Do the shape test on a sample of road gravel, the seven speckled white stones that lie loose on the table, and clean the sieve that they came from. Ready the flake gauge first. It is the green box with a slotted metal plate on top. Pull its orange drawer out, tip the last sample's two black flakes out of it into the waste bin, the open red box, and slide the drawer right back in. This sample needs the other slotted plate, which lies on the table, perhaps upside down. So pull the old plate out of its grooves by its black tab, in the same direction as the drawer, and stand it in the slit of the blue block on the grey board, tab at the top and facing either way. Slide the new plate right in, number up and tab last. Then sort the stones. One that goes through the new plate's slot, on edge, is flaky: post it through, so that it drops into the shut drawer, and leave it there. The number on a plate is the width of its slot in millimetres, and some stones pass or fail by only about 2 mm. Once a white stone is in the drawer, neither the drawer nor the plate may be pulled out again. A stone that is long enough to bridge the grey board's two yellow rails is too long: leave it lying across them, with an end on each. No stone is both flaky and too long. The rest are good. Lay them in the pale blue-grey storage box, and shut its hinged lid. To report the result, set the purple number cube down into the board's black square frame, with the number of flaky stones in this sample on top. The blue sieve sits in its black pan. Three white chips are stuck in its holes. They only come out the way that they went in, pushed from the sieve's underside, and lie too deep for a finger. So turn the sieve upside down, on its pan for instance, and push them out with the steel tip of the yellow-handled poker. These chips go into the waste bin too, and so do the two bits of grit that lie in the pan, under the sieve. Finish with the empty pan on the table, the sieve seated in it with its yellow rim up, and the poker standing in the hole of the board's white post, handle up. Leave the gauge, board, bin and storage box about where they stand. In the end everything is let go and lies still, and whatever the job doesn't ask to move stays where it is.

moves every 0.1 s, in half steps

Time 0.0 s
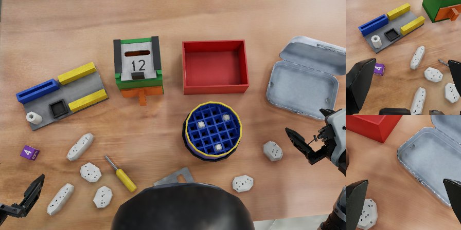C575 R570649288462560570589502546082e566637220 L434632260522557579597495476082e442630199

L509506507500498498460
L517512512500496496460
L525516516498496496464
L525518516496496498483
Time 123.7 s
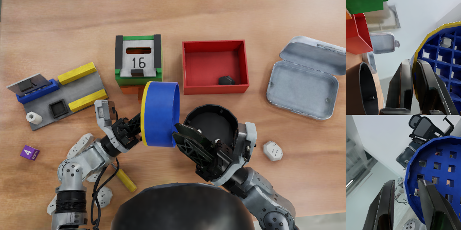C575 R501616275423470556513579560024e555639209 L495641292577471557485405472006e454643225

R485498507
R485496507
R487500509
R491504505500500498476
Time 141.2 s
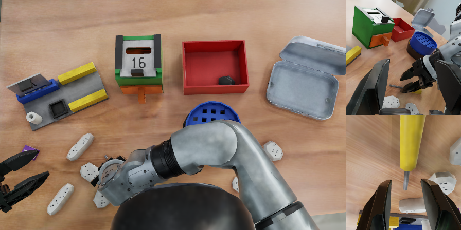C575 R467667265475593526427499432031e519604266 L445627262580516558558459430050e432609197

R502514500
R500516498
R500516498
R502514498
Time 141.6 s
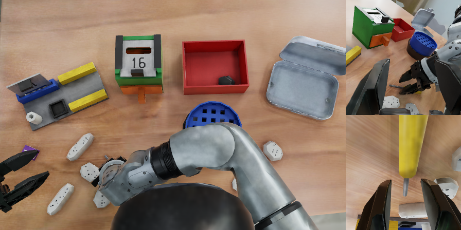C575 R467669265475593526427499432031e518605266 L445627262580516558558459430050e432609197

R502514500
R502518498
R502516498
R502510500498500500469
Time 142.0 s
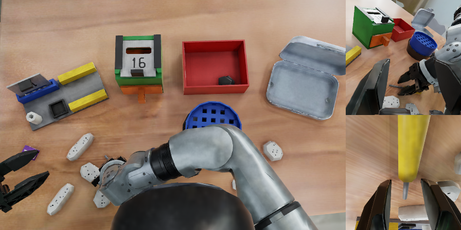C575 R467670265475593526426499432024e518606265 L445627262580516558558459430050e432609197

R500500500500500500469
R500500500500500500481
R502500500500500498495
R502502500500500500495
R502492498500500500495
R502482498
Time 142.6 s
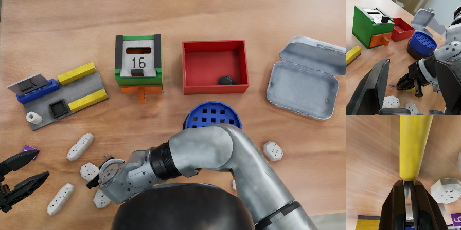C575 R466670266474593527426499432005e518605266 L445627262580516558558459430050e432609197

R502468498
R502462496
R503458494
R503458492
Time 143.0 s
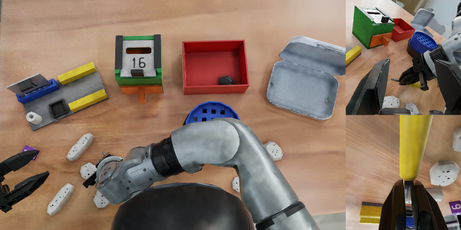C575 R466663267474592528426500433005e519602267 L445627262580516558558459430050e432609197

R503472492
R503488492
R503498494
hold
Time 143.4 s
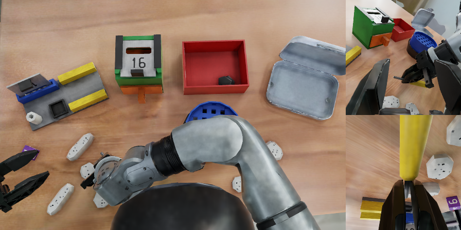C575 R466661266474592528426499432005e520600268 L445627262580516558558459430050e432609197

hold
R502496496492508501495
R502494496487514505495
R502488496481526508495
R503486494479532512495
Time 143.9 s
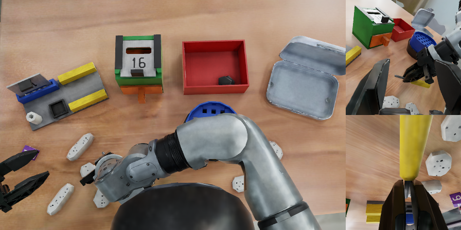C575 R467659266474594524420493440005e521601269 L445627262580516558558459430050e432609197

R503484492475534514495
R501482492474534516495
R501482494474534516495
R501482494475534514495
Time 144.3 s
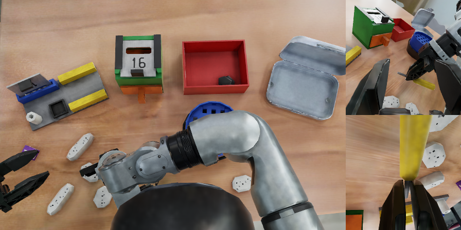C575 R468657265470594516411479460005e526604270 L445627262580516558558459430050e432609197

R502482496473534513495 Le496488502
R504482498472534515495 Le496486502
R506482503472532515495
R506482503472532515495 L498496502
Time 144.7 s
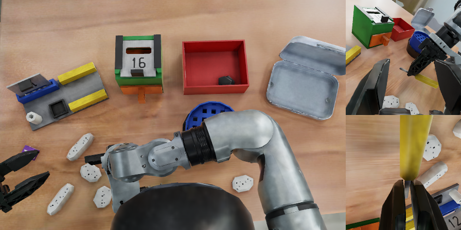C575 R470655266466594507407467483005e531607271 L446627262580516557558460429050e431607197

R506482505472530515495
R505482507472532517495
R505480513474532518495
R507480515474532518495
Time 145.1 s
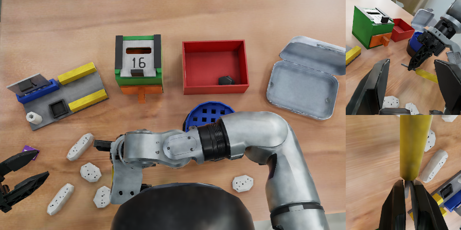C575 R472653268459591500409459508005e537610271 L445627262580516557558459430050e431607197

R508480519474530518495
R510480521474528520495
R505482515483518514495
R503484510487514513495 L507504509504502502484
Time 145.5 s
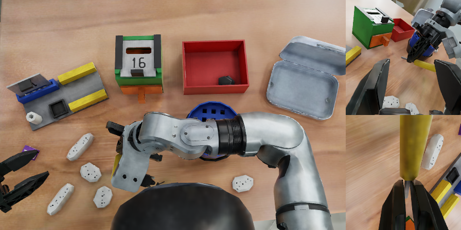C575 R474651272451587496416454528005e543612270 L445627262580516558558460430047e431607197

R503486510489514511495 L514508517508504505484
R507486513485516513495 L520514524510508505490e492504519
R505486513487514511495 L520516520507508507500e492500517
R505488511489512511495 L520514520507506507500
